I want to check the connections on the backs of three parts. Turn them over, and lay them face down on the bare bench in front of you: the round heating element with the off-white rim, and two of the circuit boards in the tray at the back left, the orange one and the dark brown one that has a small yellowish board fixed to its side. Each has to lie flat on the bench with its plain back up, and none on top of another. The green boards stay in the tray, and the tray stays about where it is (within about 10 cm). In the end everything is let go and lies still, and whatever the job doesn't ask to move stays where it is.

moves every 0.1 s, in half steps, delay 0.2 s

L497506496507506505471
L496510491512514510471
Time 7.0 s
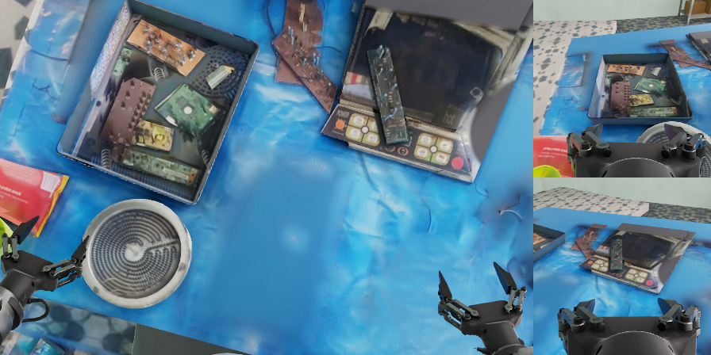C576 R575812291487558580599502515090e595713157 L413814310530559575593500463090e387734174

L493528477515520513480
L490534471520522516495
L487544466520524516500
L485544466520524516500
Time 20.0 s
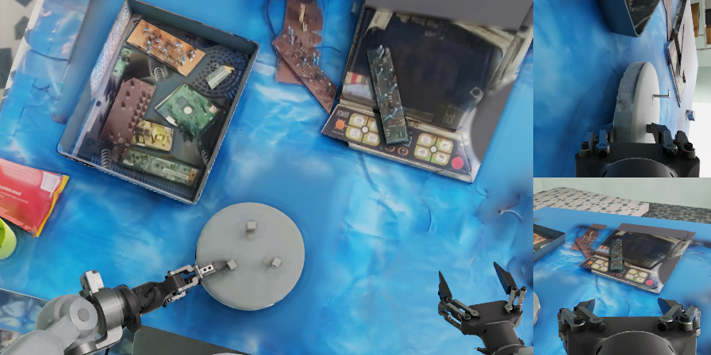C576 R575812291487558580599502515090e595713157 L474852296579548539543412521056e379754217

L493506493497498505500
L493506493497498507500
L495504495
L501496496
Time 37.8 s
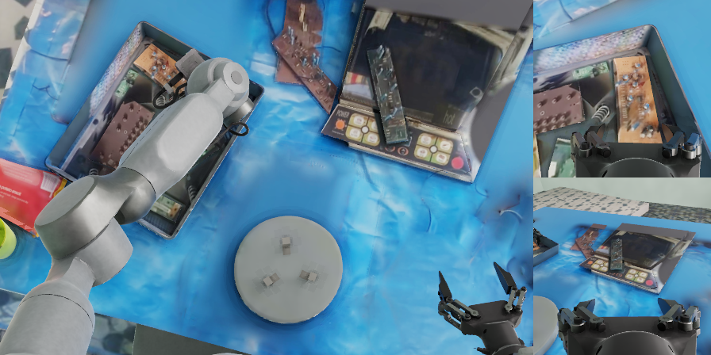C576 R575812291487558580599502515090e595713157 L456860384469589533572500569083e437750292

L500500500
L500500500
hold
hold
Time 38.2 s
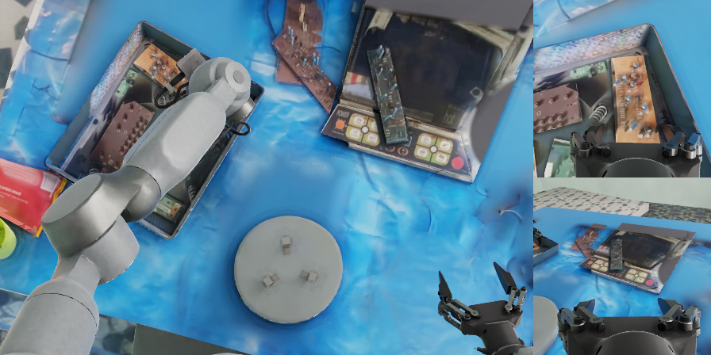C576 R575812291487558580599502515090e595713157 L457861385468589533572500569084e439749293

hold
hold
L502500498500500500460
L500500498500500500460
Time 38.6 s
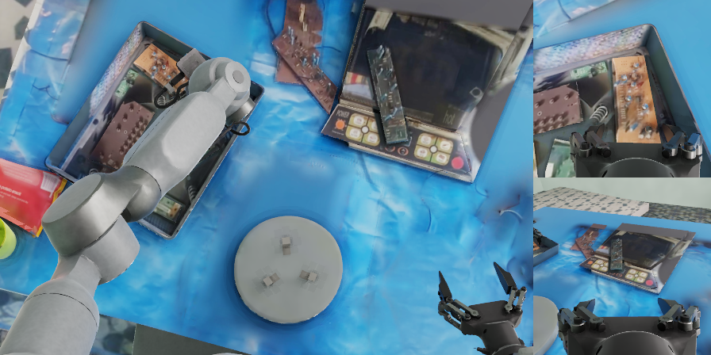C576 R575812291487558580599502515090e595713157 L456861385468589533572500569084e439749293

L502500498500500498460
L501504496500500498460
L501504494500500500460
L501504494500500500460
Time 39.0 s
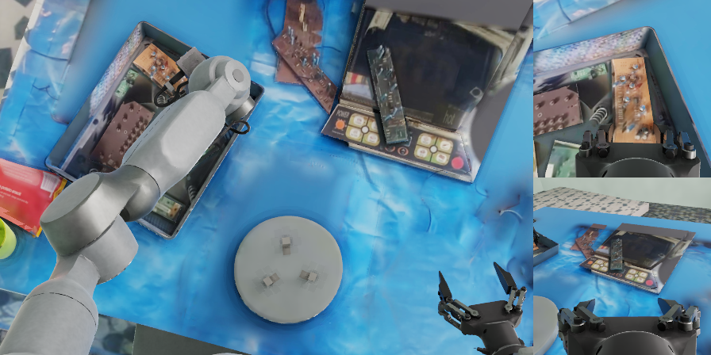C576 R575812291487558580599502515090e595713157 L456860385468589533572500570059e439749293

L498494492
L498486492
L497462495
L498442492e434500497
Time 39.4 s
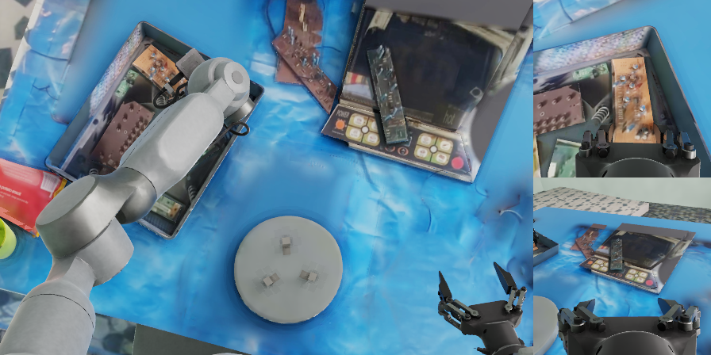C576 R575812291487558580599502515090e595713157 L456860384468589533572500570059e436750292

L498430492e426498497
L498426492
L507454494
L507486496
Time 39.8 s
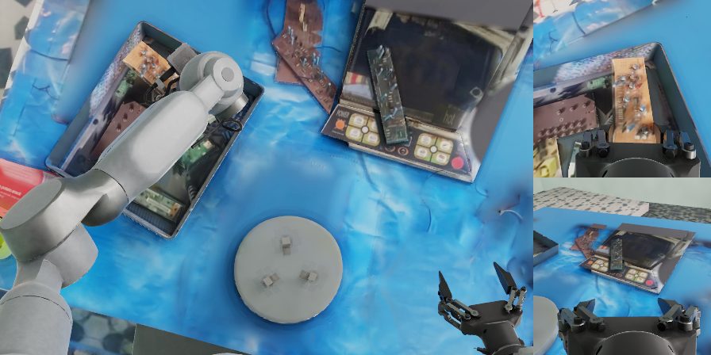C576 R575812291487558580599502515090e595713157 L453849382467589532571501570059e425750292

L504500497
hold
hold
hold
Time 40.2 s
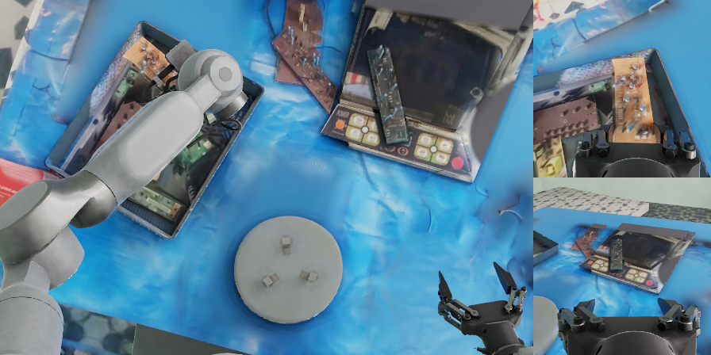C576 R575812291487558580599502515090e595713157 L454845382468589533572500569059e420750291

R492490502499498506500 L503484495504504491490
R484482503497498515500 L506470491509508484490
R469478508498496519500 L517456476512512479490
R454480514498494519500 L537448462513514475490
R456484513497496517500 L539452461514512477490
R453486518497496517500 L536456458514512479490
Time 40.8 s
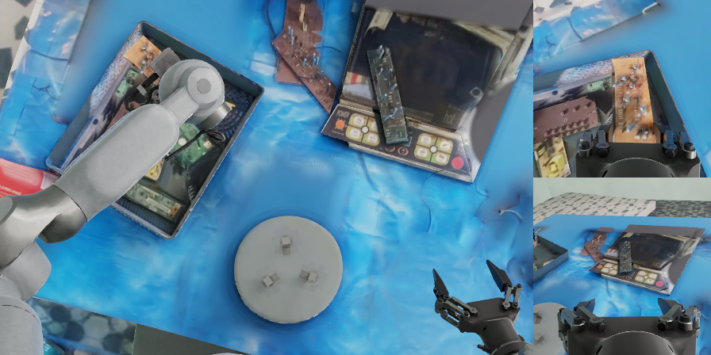C576 R570809292480558579598512516090e596712157 L455839378480589540575488565059e408752285

R446490517498494519500 L540458449514512477490
R450488516497494517500 L537464450512512479490
R452492516497496517500 L538466449512512479490
R447490519498496521500 L540466447512512477490
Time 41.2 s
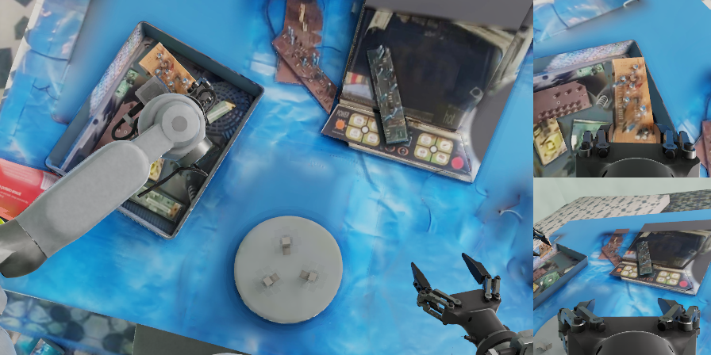C576 R561807294470557577595525518090e598714160 L462831370497587549577470557059e395753275

R450492516498496519500 L534472448510510480490
R455496518497496517500 L534472448512512479490e464502442
R451498518498496519500 L540470445514512477490e463500438
R455496518497496517500 L532474446510510481490
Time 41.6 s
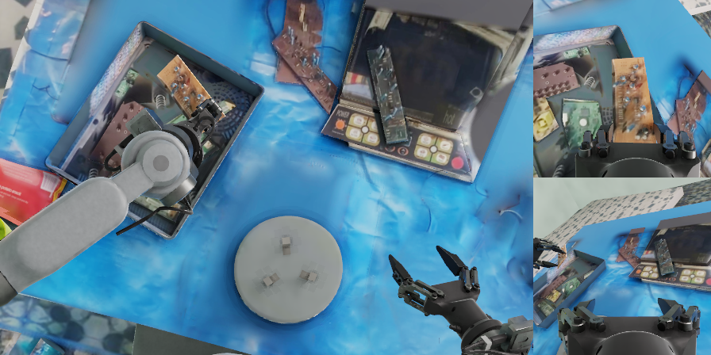C576 R551806297461554575590538520090e599718163 L469825360514582556575454548059e385752265

R455496518497496517500 L534472446512510481490
R451496520498496519500 L538470445514512477490
R457498519498496519500 L533480444510512480490
R453498520498496519500 L530478447512512479490
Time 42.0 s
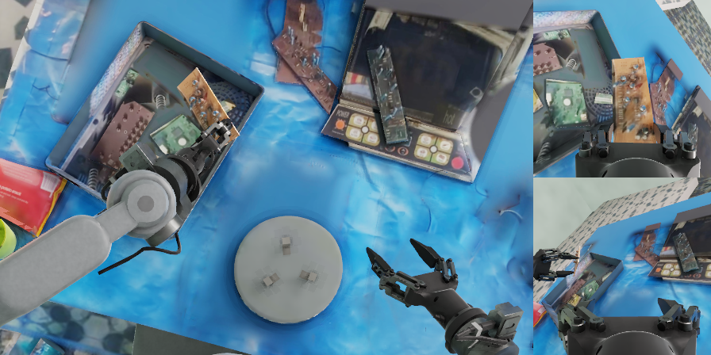C576 R541805300452550572584549522090e599724167 L476819350531573561570439537059e379751255

R449498521496496521500 L535474444514512477490
R459496519497498517500e471546508 L525484452509510482490e485496456
R459496521498498519500e463554508 L529484451510512480490e487496456
R452496524497496525500 L532478448517512474490
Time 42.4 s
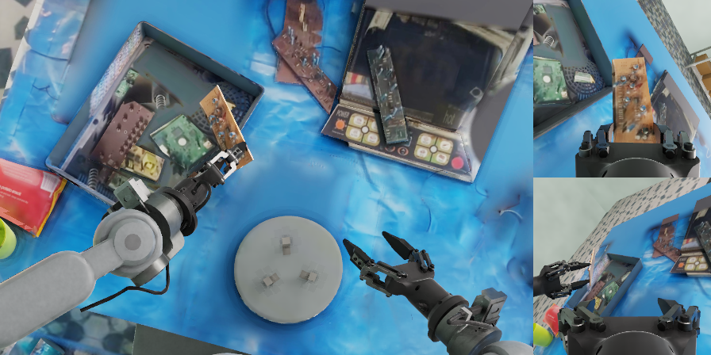C576 R532805303443545569576561523090e598731171 L483815339547561564562426525059e373749247

R468498521499498516500 L520492459509508484490
R472498520499498516500e466544511 L518496459509510484490
R457498519497496523500e456554513 L526482458515514474490
R457498527495498527500 L524494446515516472490
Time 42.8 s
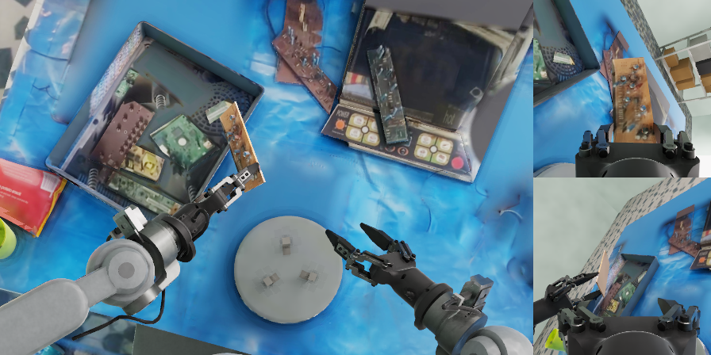C576 R524805306436538567567571523090e592739174 L489810331560547565551415514059e371748239

R459496527496496529500 L522496450515516472490
R464498524495496527500 L520498459517516472490
R470500521497496525500e465544528 L519502463515514474490
R479498515497498517500e464534516 L508508478507508486490
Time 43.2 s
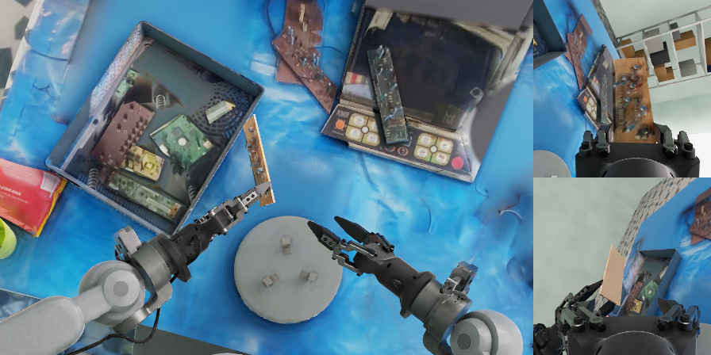C576 R515804310428528563551583523090e586748178 L495805322575524561532405497059e370748236

R485500515497498517500 L506506480507510484490
R485496515498496519500 L510496481512512479490
R486502513497498517500 L507506486511508483490e526524497
R486500511497498517500e477522517 L504504491511508483490e528524498
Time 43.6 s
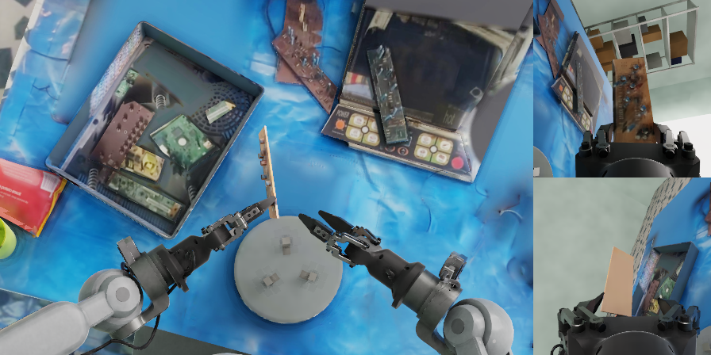C576 R511804312423518561539589522090e581754182 L498804317582507556517402487059e374751235

R485500507495496517500e475524517 L503502493510510481490
R490500512497498517500 L501506496511510483490
R492498512496498521500 L504504497511510483490
R489500508495496526500 L503506495511510483490
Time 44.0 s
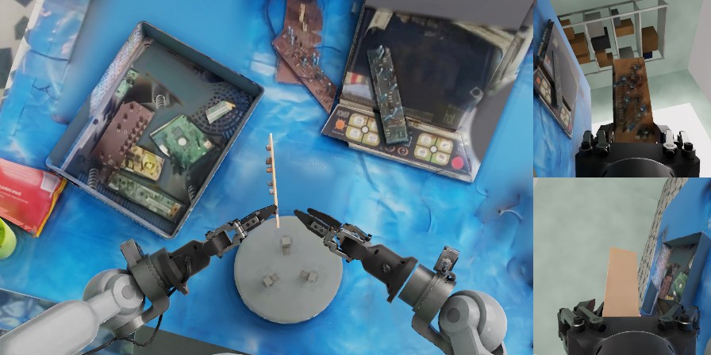C576 R508803314419510558527594521090e578758186 L499803314586490550502402478059e379756235

R491502508497496523500 L500508500506506491490
R495504507496496519500 L498510502
R497502505496498511500e482514514
R499502504e484508503
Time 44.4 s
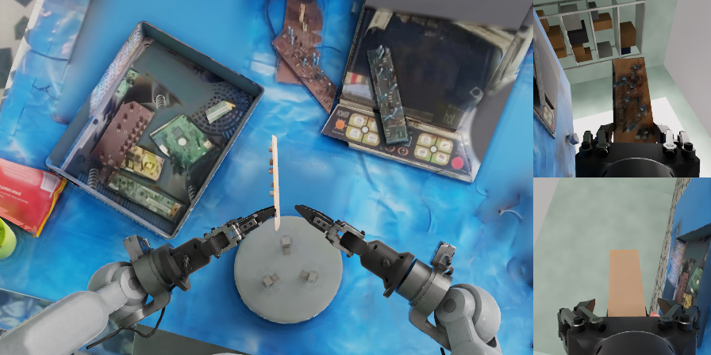C576 R506803315417499556511597519090e576761191 L499804314587479545491404473059e385760238

R501498504
hold
hold
hold
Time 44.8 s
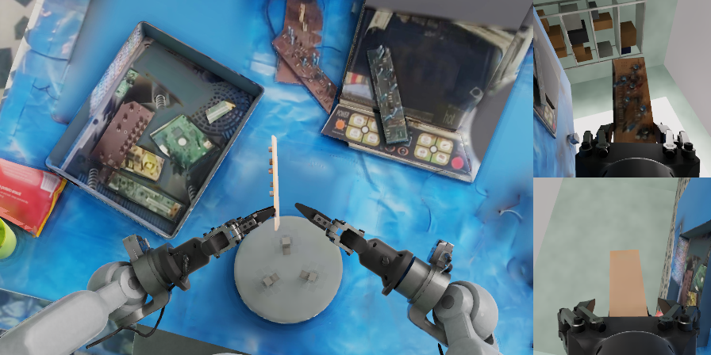C576 R506803316417497556508598518090e574763192 L499804314587479545491404473059e385760238

R493502506500500500487
R486502509500500500487
R477502515500500500491
R473502518
R475500517
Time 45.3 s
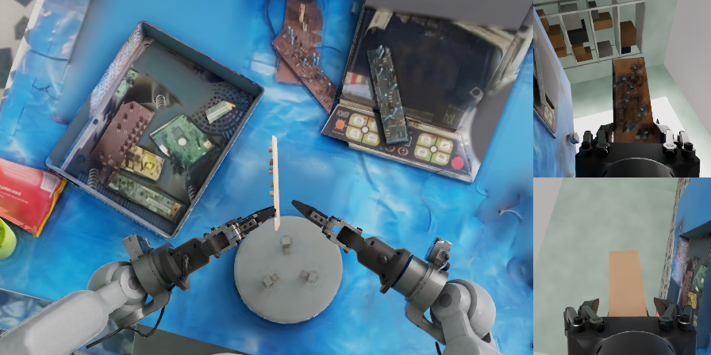C576 R505803317417497556508598518079e573763193 L499804314587479545491404473059e385760238

R480500512e475512505
R484500510e474512503
R488498511
R488498511
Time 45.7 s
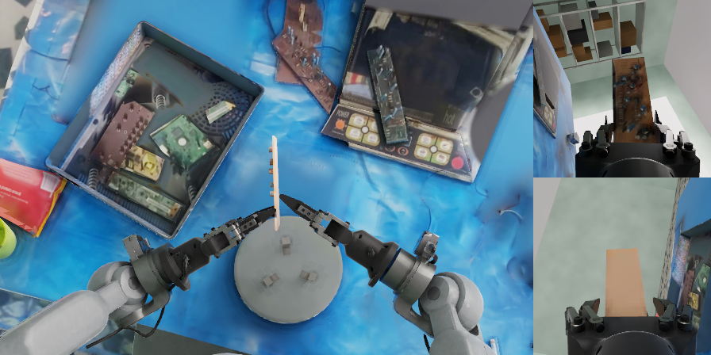C576 R500804319417497555508598518078e570765195 L499804314587479545491404473059e385760238

R488500511
R488500509
R489500506
R493500504502500498460
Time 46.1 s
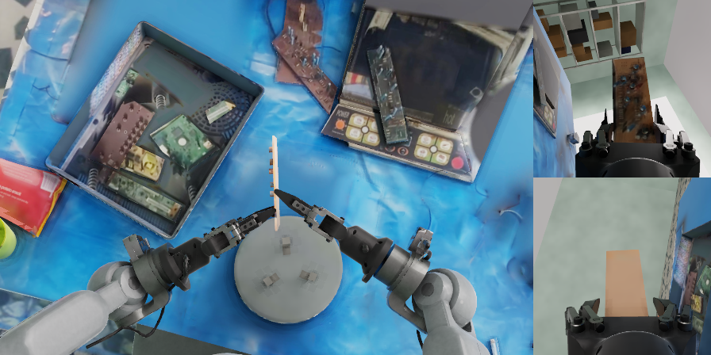C576 R498804321417496556508598518078e567767196 L499804314587479544491404473059e385760238

R496500501502500498460
R498500500500500500460
R498500500500500500460
R498500500500500500460
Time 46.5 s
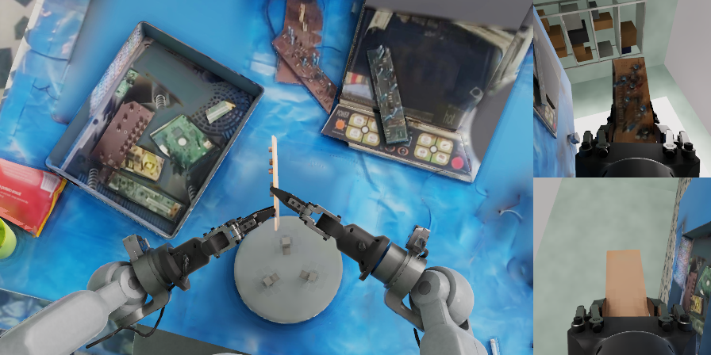C576 R497804322417497556509598518058e567767196 L499804314587480545491404473059e385760238

R498500500500500500460
hold
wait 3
L502498500500500500520
L502498500500500500520
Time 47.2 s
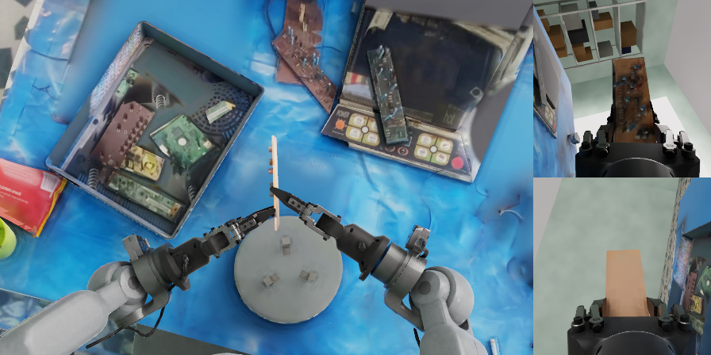C576 R497804322417497556509598518058e567767196 L499804314587480545491404473059e385760238

L500498500500500500518
L498504500500498500506
L498504500
L498506500
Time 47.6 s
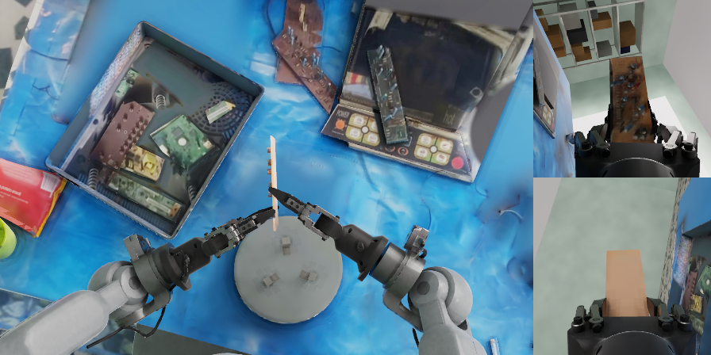C576 R497804321417497556509598518058e567767196 L500803314587479544491404473077e385760238

L496506501
L496506501
L496506501
L496506501
R511502502504496491490 L478510503500500510500
R521504502507492484490 L462512506502500520500
R528512508510488480490 L444512518505500524500
R529524512512488477490 L440510525504500522500
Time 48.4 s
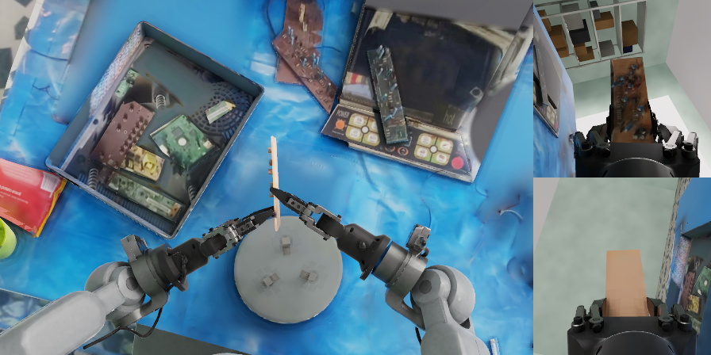C576 R498804322416499555512597520058e568767197 L497805314588483544495404472078e383758238

R530532514510488478490e519500535 L441514529504500522500
R523536514510488478490e509502535 L444514536504500522500
R522536520510490480490 L443516542506500521500
R518534517510490480490 L443516542506500521500e479480506
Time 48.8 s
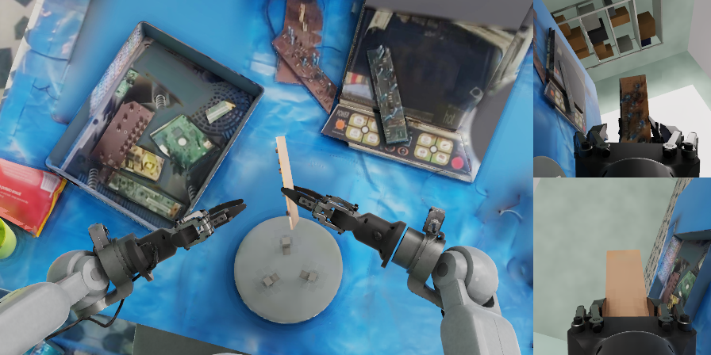C576 R503809323412508547524593529058e574766204 L486808318590496544511405470078e374751240

R517538515510490480490e499504535 L446520546504500522500e483482506
R513540514510488478490e489508535 L445522548505498524500
R512536520509490482490 L447524548505498524500
R510534520510490481490 L449522549504500522500
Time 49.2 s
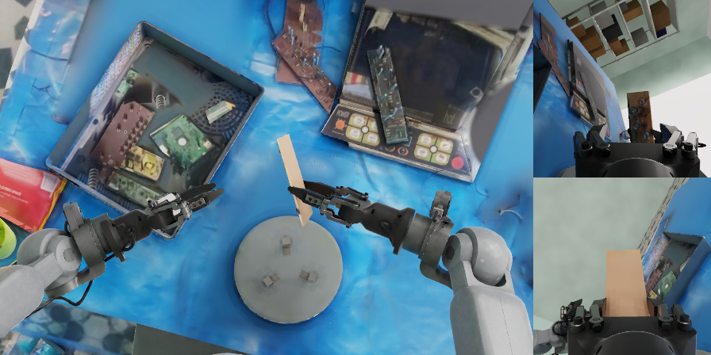C576 R507817326411519541535585538058e576766211 L475812326590508544525409467078e369746242

R509542514510490478490e490506533 L449526549504500522500
R508542511508490480490e481510526 L447526552504500522500
R505536515509490482490 L449528549505500524500
R505540515510490480490 L449530551505500524500
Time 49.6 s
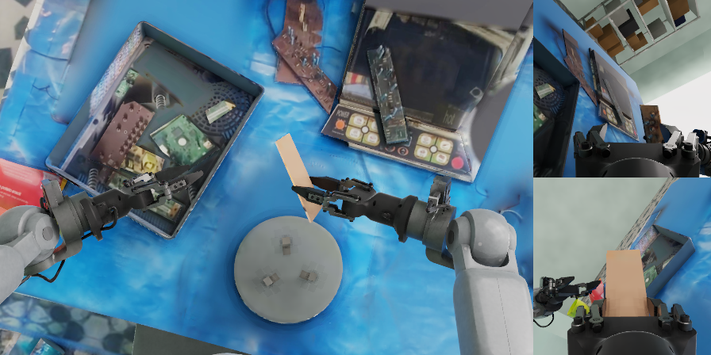C576 R509825329411529536544576547058e575767217 L465817335587521544538415464078e367743246

R505538513510488480490e483506528 L453530549504500522500
R508542511510488480490e475510526 L453532551505498524500
R504538518510490481490 L451534551505498525500e508504517
R500534512509492482490 L458530545504500522500e509504514
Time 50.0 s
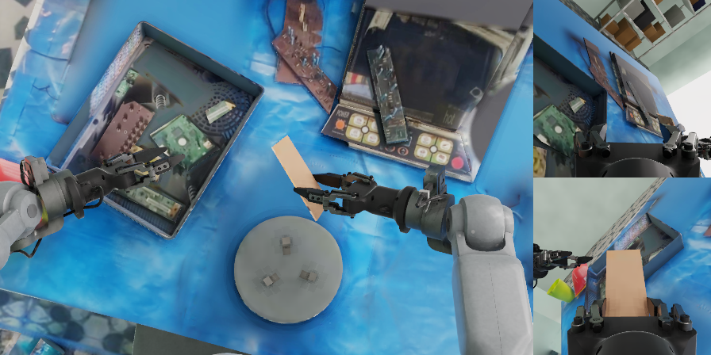C576 R511833331414540531551565556058e574767222 L456823344583533544551423461078e367741250

R500538510510490478490 L457528550504498522500
R501544506511486475490e473508518 L456534552505498525500
R503532505509488482490e464512514 L467526539504500520500
R496526511511490483490 L469530539504500522500
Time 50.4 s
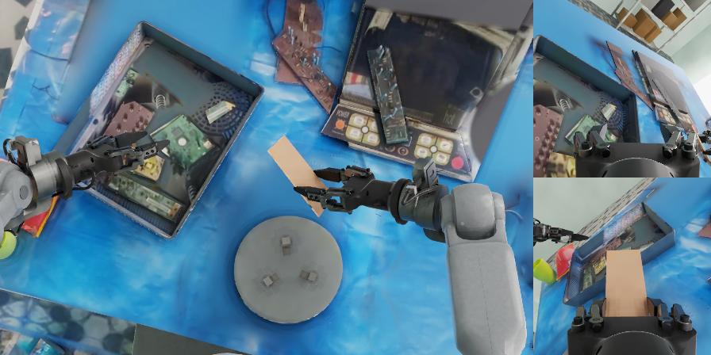C576 R512841333419551528555553565058e571768226 L448830353576545546563435459078e368742254

R498536511513488475490 L462540545506500529500
R497526505509490482490 L474524532504500520500
R495522503509488482490e470510502 L479524527504500520500
R501534504513486473490e461512500 L472538530504500528500
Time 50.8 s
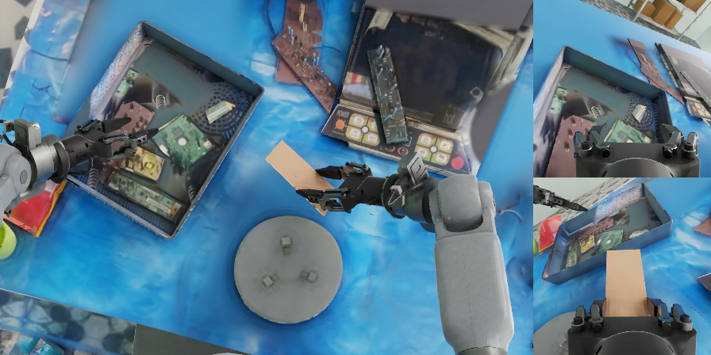C576 R513848335425561526556539573058e567769229 L441837360568556547573448457078e370742258

R489528508517486474490 L475540536505500532500
R490528502515484472490 L476536534507500533500
R495528497514482470490 L483536524506500531500
R496526499516482470490e467510488 L488534519506500531500
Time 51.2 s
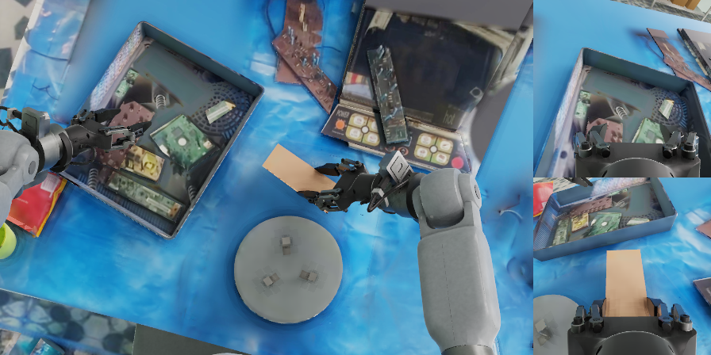C576 R514854336435571525554521581058e563771229 L436844366556567549582465455078e372742262

R497522496513486473490e456514485 L495530513506500531500
R485516497509490482490 L500524508506502531500e519518502
R487512499505494493490 L503518505505502525500e518516500
R495512497e464508495 L505516503504500520500
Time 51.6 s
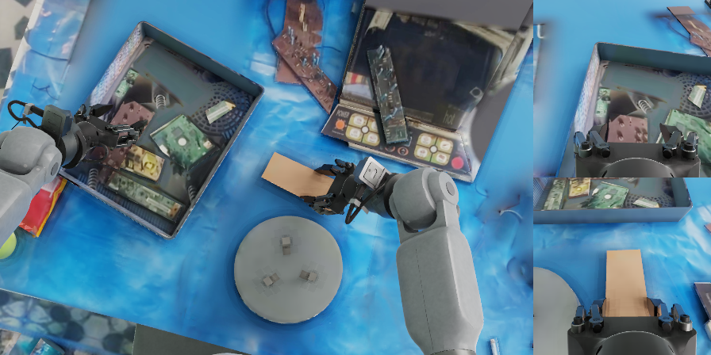C576 R515859336448581526547502588058e559772228 L432852370538576553588488454078e375744264

R499510496e456510495 L500512500502500512500
R489506498 L504508499
R491504498500502500520
R497504496500500500520
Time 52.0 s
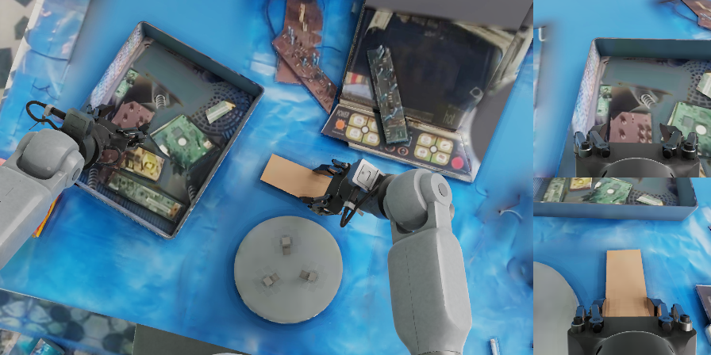C576 R514860336449582526546500589058e554773228 L433854370529579555589499453078e378746264

R497502496500500500518e475504497
R497502496500500500506e471504498
R493490497
R497480496
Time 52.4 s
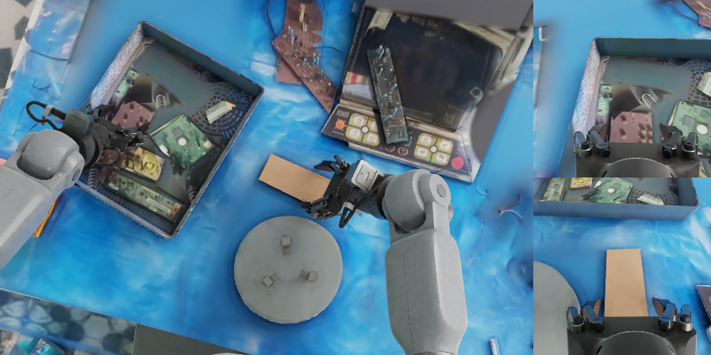C576 R514861336450582526545499589076e551773227 L432855370529579555589499454078e378747265

R505458497
R509450494
R510452498
R507474496
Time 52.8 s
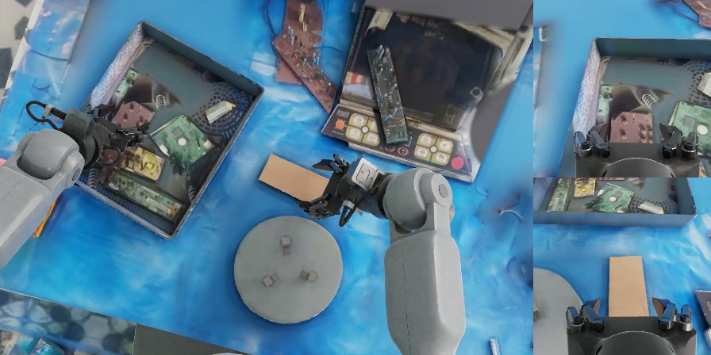C576 R514855336449582526546500589076e550774226 L432855370529578555589500454078e378747265

R505480495
R505480493
R505476497
R505482497
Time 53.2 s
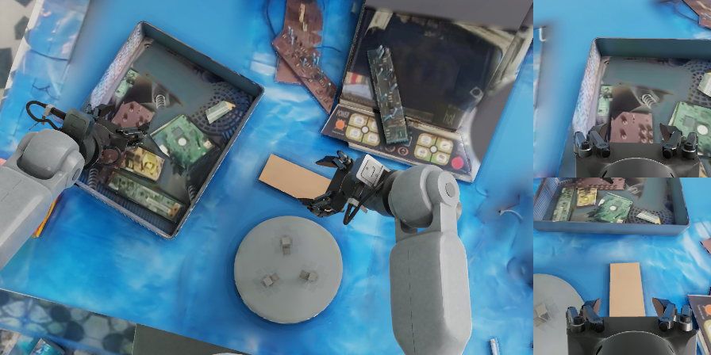C576 R514849335449582526546500589076e551774224 L432855370529578555589500454078e378747265

R505486497
R505488497
R505488497
R505488497e516498497
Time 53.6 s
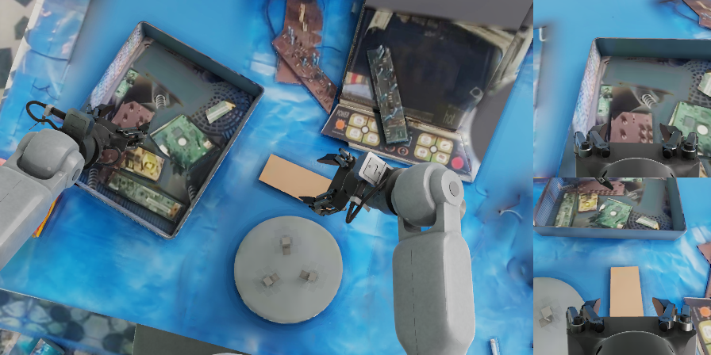C576 R515845335449582527546500589076e552774224 L432855370529578555589500454078e378747265

R504490497e516498497
R504496497
hold
hold
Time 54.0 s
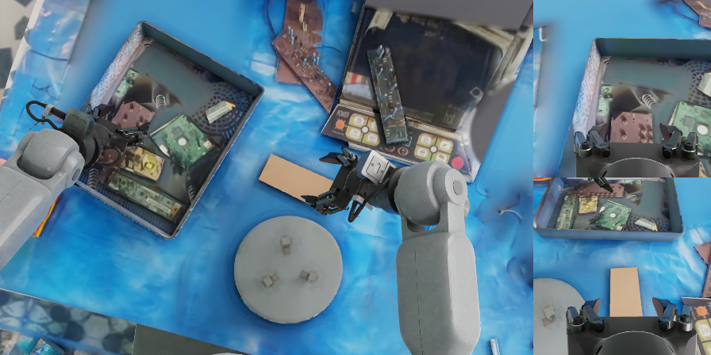C576 R516842335449582527546500589076e554773223 L432855370529578555589500454078e378747265

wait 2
L502504502
L503508505
L503510504
L501510504
L503512504
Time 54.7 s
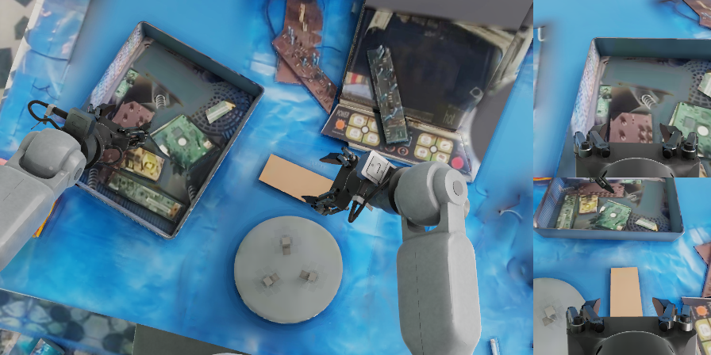C576 R516842335449582526546500589076e554773223 L433856371529578555589500453078e379747265

L503510504
L503510504
L501512506
L503510504
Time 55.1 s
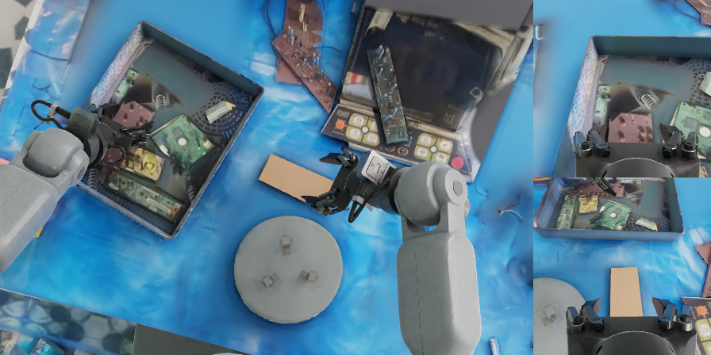C576 R516842335449582526546500589076e555773223 L434858372529578555589500454078e381748266

L501510504
L501512504
L500508502
L498508500
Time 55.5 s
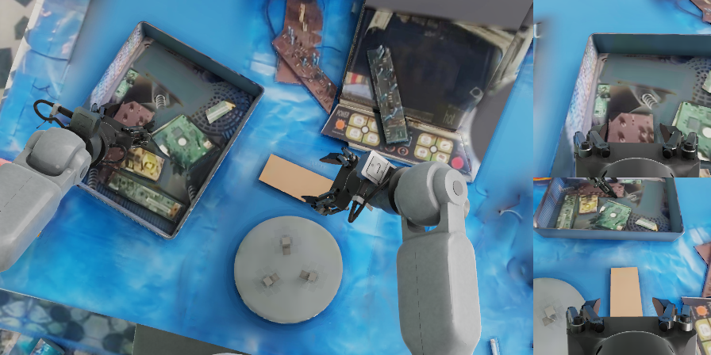C576 R516842335449582526546500589076e555773223 L434860373529578555589500454078e382749267

L500508500
L500510500
L500500500
L500500500
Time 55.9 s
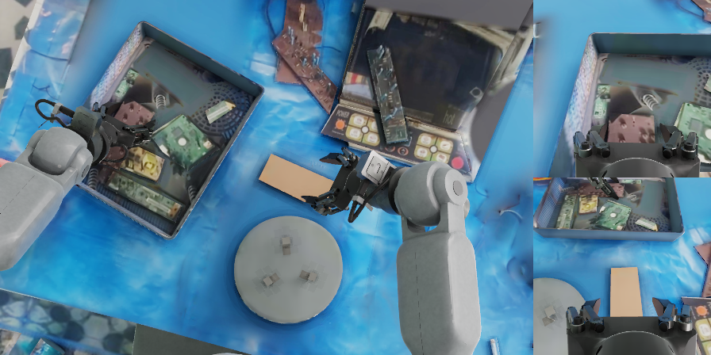C576 R516842335449582526546500589076e555773223 L434861374529578555589500454078e384750268

hold
hold
hold
hold
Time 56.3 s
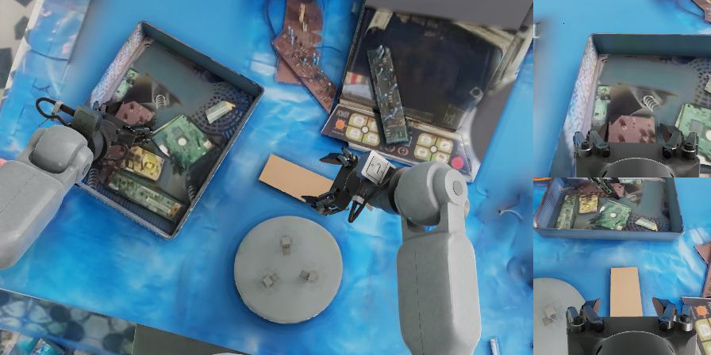C576 R516842335449582526546500589076e555773223 L434861374529578555589500454078e384750268

L500500498502500500460
L498500500502500500460
L497502496500500500460
L497504496500500500460
L497502496500500500460
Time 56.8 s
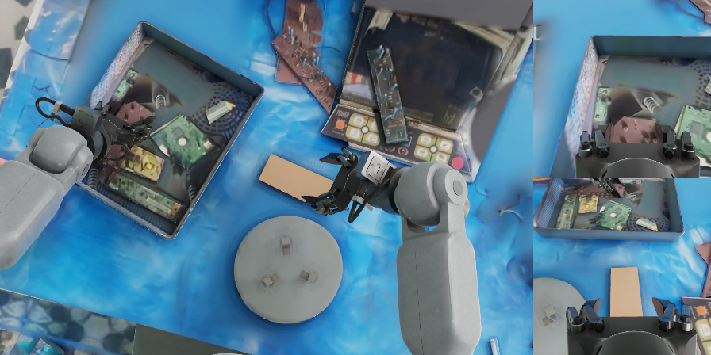C576 R516842335449582526546500589076e555773223 L434860374529578556589500454065e384750268

L497502496500500500460
L497492496
L497482496
L500460498
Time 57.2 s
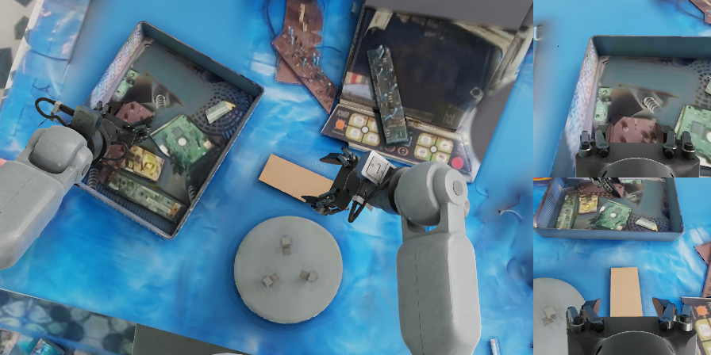C576 R516842335449582526546500589076e555773223 L434860374529578556588500453065e383749268

L502440500
L504428501
L507424503
L506452501
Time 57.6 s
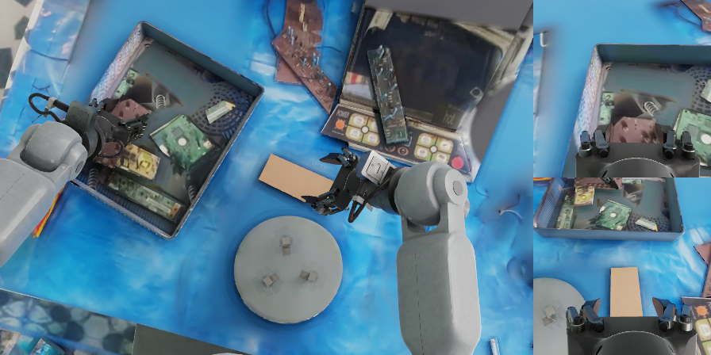C576 R516842335449582526546500589076e555773223 L433852374529578555589500454065e379746266

L506480501
hold
hold
hold
